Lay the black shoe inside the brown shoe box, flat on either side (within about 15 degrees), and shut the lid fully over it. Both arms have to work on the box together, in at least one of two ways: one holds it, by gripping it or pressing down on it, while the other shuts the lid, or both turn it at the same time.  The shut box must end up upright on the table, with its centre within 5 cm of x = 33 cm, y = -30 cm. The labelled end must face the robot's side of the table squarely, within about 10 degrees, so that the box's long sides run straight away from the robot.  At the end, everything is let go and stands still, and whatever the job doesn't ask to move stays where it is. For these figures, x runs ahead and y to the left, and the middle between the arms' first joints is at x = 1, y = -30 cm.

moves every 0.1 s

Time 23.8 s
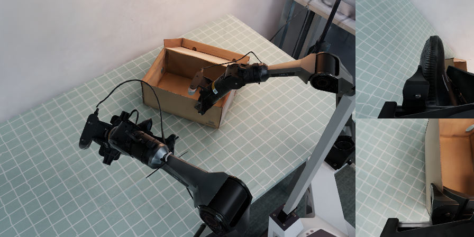C552 R523739444454587517536500593005 L457702384468579552532457585061

R521494487501476503496
R521494489501477503496
R521494491502477503496
R522495491502477503496
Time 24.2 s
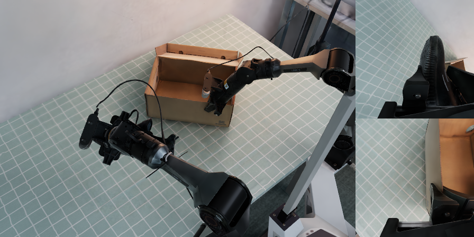C552 R531738442450587504513502599005 L457702384468579552532457585061

R524495491502476503496
R526495491501476502496
R529495490501474502496
R531496489501473502496
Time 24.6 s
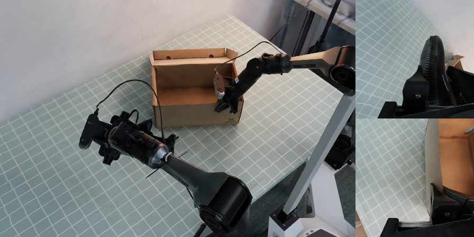C552 R540738441450586492489502599005 L457702384468579552532457585061

R533496487501472502496
R533495486500472502496
R533495485500471502496
R533494485500471502496
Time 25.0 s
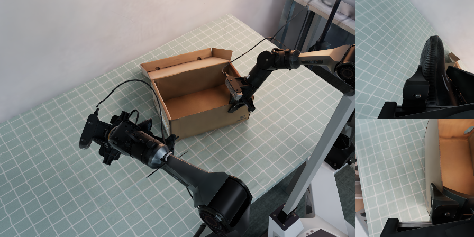C552 R551738440453586479463502593005 L457702384468579552532457585061

R534494485500471502496
R534494485499472502496
R534496485499472502496
R533497486499473503496
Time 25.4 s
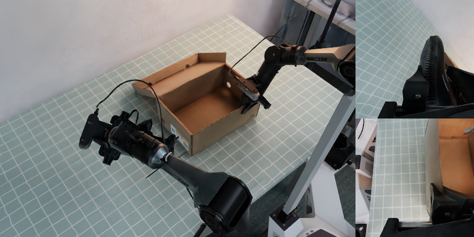C552 R562737438460586467439503579005 L457702384468579552532457585061

R523497488499480502496
R512497489499487502496
R505496490499493502540
R502496492499496502540
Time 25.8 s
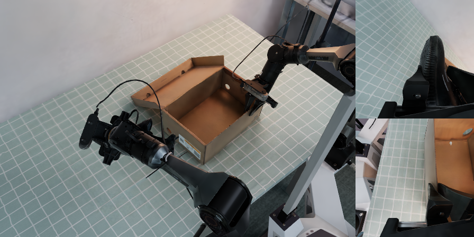C552 R566737437464585463430501571025 L457702384468579552532457585061

R502496492499497501529
R502498492498498500509
R502499493
R501500494
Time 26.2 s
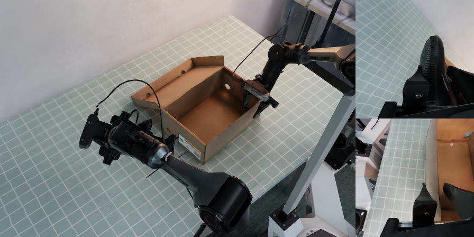C552 R566737436464585462429502570044 L457702384468579552532457585061

R500499496
R502482498505502506500
R504466499510506511500
R495460498511510509500
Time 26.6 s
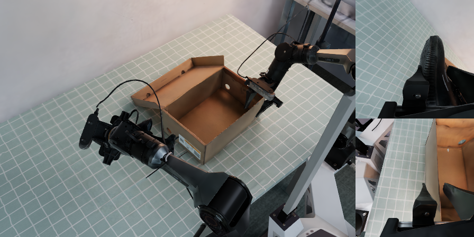C552 R567731434459584465429495570044 L457702384468579552532457585061

R485462500510513505500
R474477500505515496500
R467487502503516490500
R463495503502518488500
